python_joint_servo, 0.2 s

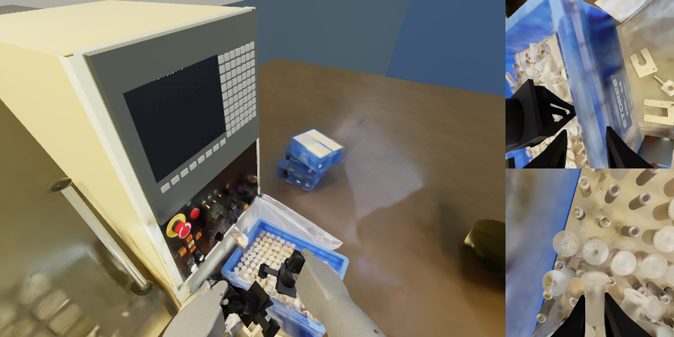R joints -16 -3 25 59 53 -26 62, 557 -18 128, 5 27 -96, 97 -23 -1, 15. L joints 4 27 -35 -93 -57 -22 52, 462 35 225, 18 -54 -82, -57 62 -53, 32. Torso joints -45. Base. Camera 155 61 1049, 76 1 -65, -1 -100 -3
right.servo_j([-0.288, -0.052, 0.438, 1.033, 0.924, -0.457, 1.090])
right.gripper.move(0.015)
left.servo_j([0.078, 0.463, -0.618, -1.619, -1.000, -0.391, 0.904])
left.gripper.move(0.032)
torso.move(-0.045)
base.move(0.000, 0.000, 0.000)

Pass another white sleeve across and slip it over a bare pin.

right.servo_j([-0.282, -0.067, 0.437, 1.111, 0.911, -0.458, 1.141])
right.gripper.move(0.009)
